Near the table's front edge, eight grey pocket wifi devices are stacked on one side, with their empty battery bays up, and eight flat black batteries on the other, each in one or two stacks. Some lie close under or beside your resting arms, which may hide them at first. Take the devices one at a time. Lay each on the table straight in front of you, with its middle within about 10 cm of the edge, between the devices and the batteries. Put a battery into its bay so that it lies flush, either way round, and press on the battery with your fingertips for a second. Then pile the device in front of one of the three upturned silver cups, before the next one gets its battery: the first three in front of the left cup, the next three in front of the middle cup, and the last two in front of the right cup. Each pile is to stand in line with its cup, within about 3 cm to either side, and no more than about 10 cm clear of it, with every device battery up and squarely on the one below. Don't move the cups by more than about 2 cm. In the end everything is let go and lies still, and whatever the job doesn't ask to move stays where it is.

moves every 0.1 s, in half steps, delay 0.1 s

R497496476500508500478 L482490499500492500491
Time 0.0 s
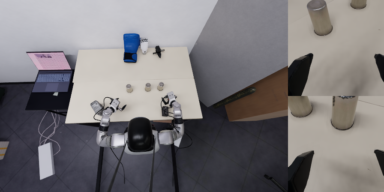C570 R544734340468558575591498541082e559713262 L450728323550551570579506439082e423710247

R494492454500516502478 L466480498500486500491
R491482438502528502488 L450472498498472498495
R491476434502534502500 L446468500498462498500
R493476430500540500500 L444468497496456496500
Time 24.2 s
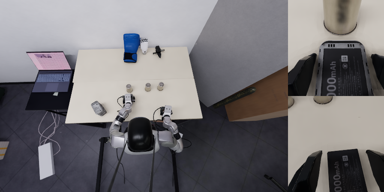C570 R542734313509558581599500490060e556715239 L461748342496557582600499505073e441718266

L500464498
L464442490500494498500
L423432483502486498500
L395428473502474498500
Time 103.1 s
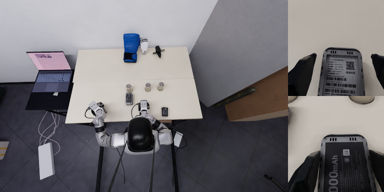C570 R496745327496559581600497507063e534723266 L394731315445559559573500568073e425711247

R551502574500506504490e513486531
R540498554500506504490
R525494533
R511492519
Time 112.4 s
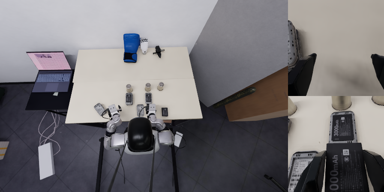C570 R504735317488555583599511507048e543723253 L429732312464558573590502543073e433718241

R463522484498498492490e488502507 L448500502500488498500e488490497
R441522485 L428502503500486500500
R441518487e470504507 L434500501500488500500e484486499
R458512488e484500509 L452498500502490500500e488490499
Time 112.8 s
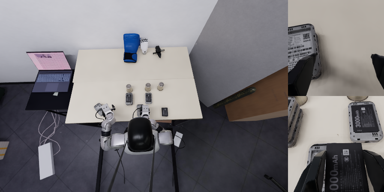C570 R493739314490557582599508507048e535725256 L417733313460559570587500550073e429715240

R490502498e509498514 L480496499e496498498
R472508491 L432502503500488502500
R474510489e494500506 L434502503500488502500e486488505
R480506491e500498508 L450498500500488502500e490492506
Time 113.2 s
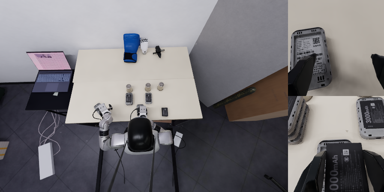C570 R490741314490557582600507507048e534725257 L410734313458559568585499553073e428713240

R474506493 L428498505502484502500
R474508491 L414500506502484502500
R480506491 L410500504502482502500
R492498498 L446496502502490502500
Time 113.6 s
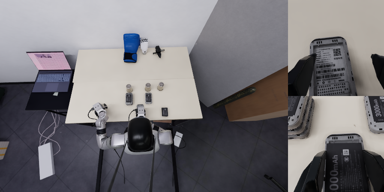C570 R487743312490557582600507507048e532725258 L399735314453560565581500559073e425712242

R492496498 L470490501502494502500
R492498498 L482488499
R492498498 L486486499
R494498500 L486488499
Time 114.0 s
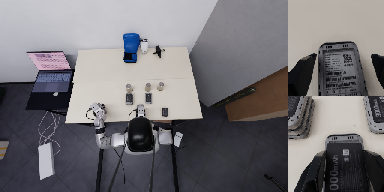C570 R487743312490557582600507507048e532725258 L396736314451560564579500561073e424711243

R496498500 L486486501
L490492500
L494494500
hold
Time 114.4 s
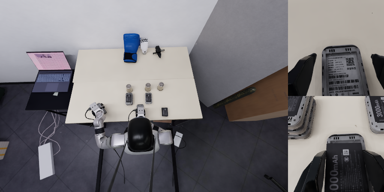C570 R486743312490556582599507507048e532725258 L394735314450559564579500562073e424711243

hold
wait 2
R497500518506502502490
R496502538510504502490
R499504530508504502490
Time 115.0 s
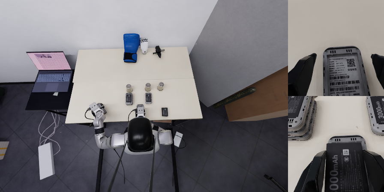C570 R486743314489555583599508508048e532725259 L394734314450558564578500562073e424710243

R503506514
R508504500
R512506495
R512508491
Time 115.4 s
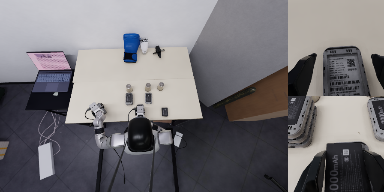C570 R486743316490553584599508507048e531725260 L394734314450558564578500562073e424710243

R510504490
R508502490
R506500494e506500492 Le500500500
R506500494
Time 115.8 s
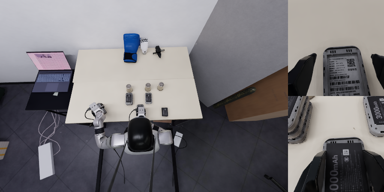C570 R488745315491553584599508506048e533725258 L394735314450558564579500562073e424710243

R506500496
R504500498
R502500498500502500514
R502500498500502500508
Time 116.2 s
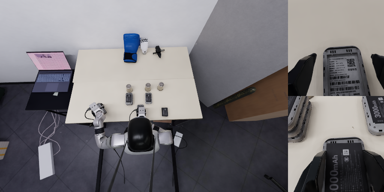C570 R488745314490553585599508506050e534725257 L394735314450558564579500562073e424710243

hold
R504502498
hold
hold
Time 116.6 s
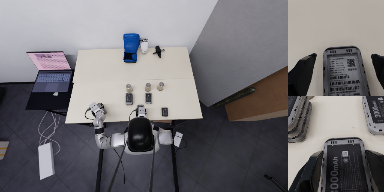C570 R488745314491553585599509506056e533725257 L394735314450558564579500562073e424710243

hold
R498496496492498490466
R496494492485498477466
R494500494487498481480
R500508496492500490500
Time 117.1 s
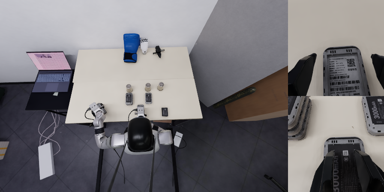C570 R487744313494556582600502506025e531725259 L394735314450558564579500562073e424710243

R504518500
R502520500
R500518500
R500514500e504500502 Le500500500
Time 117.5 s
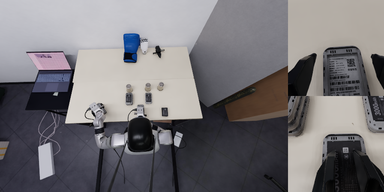C570 R488745313496558582600500505023e530725259 L394735314450558564579500562073e424710243

R502516498
R502516496
R502514496
R502514496
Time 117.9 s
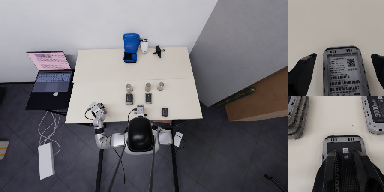C570 R488745314496556583600500505023e531725259 L394735314450558564579500562073e424710243

R502514496496498496500
R502514496496498496500
R504514496496498496500
R504514496496498496500
R502514494496498496500
R502514494494498496500
R502514494494498496500
R502514494494498496500
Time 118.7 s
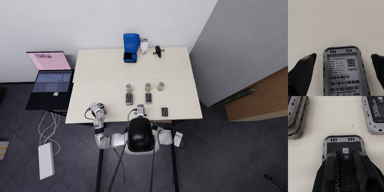C570 R488745314496556583600500505023e531725259 L394735314450558564579500562073e424710243

R502514494494498496500
R502514494494498498500
R502514494494498498500
R502514494494498498500
R502514494494498498500
R500514494494498498500
R500514494494498498500
R502502504494498498500
R501488514
R501490512496500498540
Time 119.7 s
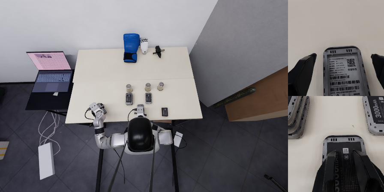C570 R488745315496557582600499506023e531725260 L394735314450558564579500562073e424710243

R500492508498500500540
R498498502500500500536
R498498502500500500518
R498498502500500502507
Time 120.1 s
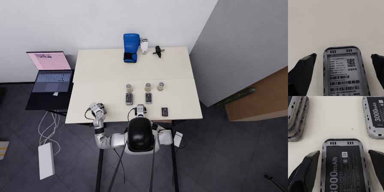C570 R488744316496558581600498506069e530724261 L394735314450558564579500562073e424710243

hold
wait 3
R500516502
R500532500
R502530498e499504482
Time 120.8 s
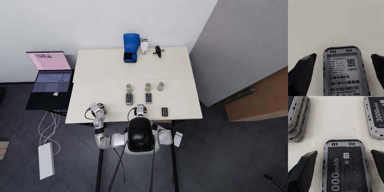C570 R487745316495558581600500506073e530724261 L394735314450558564579500562073e424710243

R502516498e497502486
R502504500500500498479
R504502502500500496479
R502504500500500498489
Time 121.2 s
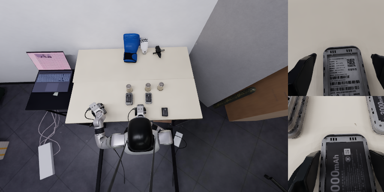C570 R487748316495559581600500506063e530725259 L394735314450558564579500562073e424710243

R502504500500500498490
R502504500500500498490
R502502498500500498490
R502482498
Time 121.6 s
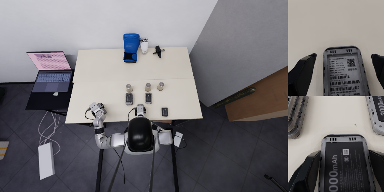C570 R487748316495558581600500506063e530725260 L394735314450558564579500562073e424710243

R502464498
R505446516
R506436536
R534454554500502504490e495494524
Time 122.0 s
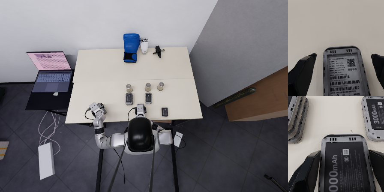C570 R488742318496558581600498506063e529724261 L394735314450558564579500562073e424710243

R557472561e513494521
R577500570
R579516574502502502490
R557518559
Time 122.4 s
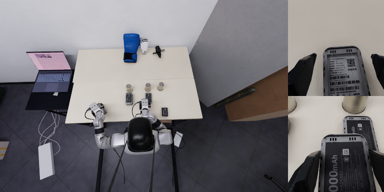C570 R499740328498559581600497505063e532723266 L394735314450558564579500562073e424710243

R538510544
R517500525
R507494514
R502490510
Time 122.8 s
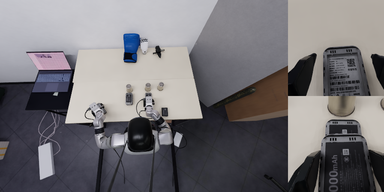C570 R505743334497560580600497505063e537722268 L394735314450558564579500562073e424710243

R500490508
R500490508
R500490506
R500492506
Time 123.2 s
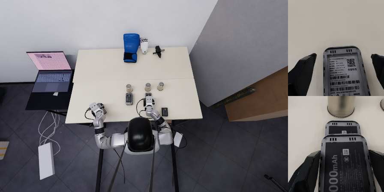C570 R505743335497559581600498505063e538722268 L394735314450558564579500562073e424710243

R500494504
R500496502
hold
hold
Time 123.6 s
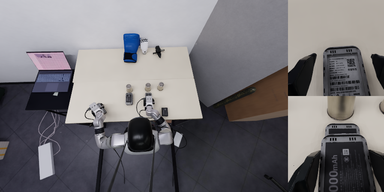C570 R505742335497558581600499504063e537721269 L394735314450558564579500562073e424710243

R498500540498502500490
R498502582496504500490
R505512564494506498490
R511524521494506500490
R508524494 L500526502500494502500
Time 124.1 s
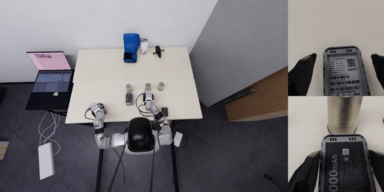C570 R505742345498559581600499503063e535719276 L394735314450558564579500562073e424711243

R504516496 L500550504502486504500
R502510498 L498542504502488504500
R500506498 L500518504500494504500
R502504500498500496514 L500500504
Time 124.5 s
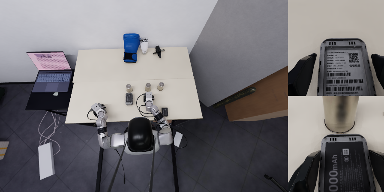C570 R505744344498559580600500502063e535719275 L394741314446558561575500566073e427713244

R502504500498500496511 L502498504
R502504498498500498507 L502500502500502500480
R502506498 L502500504500502500480
R502504498 L502500502500500500488
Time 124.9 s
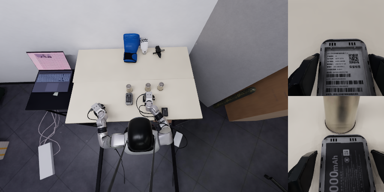C570 R505744344498559580600500502073e535719275 L394741314445558561575501567064e427713244

L500500502500500500490
L500500500500500500490
L500500500500500500490
R500482500 L500472500
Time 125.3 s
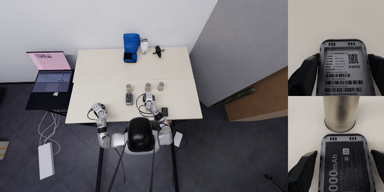C570 R505744344499560580600500502073e535719275 L394741315445558561575501566063e427713244

R500462500 L500446500
R521456481502502500487 L536450494
R542466462502506502487 L571470483
R571474435504512502493 L617486473502508498490
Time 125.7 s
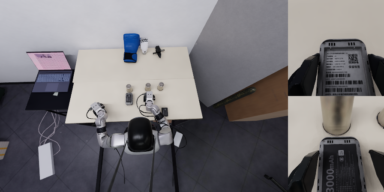C570 R508740342501560580600498500064e536719274 L397734314444557560574502567063e427713244

R588472422504514502500 L642490468502516500490
R596474414506512502500 L659494475502528500490
R596478416508510502500 L663498481502534500490
R596494416506506502500 L665508487500538500490
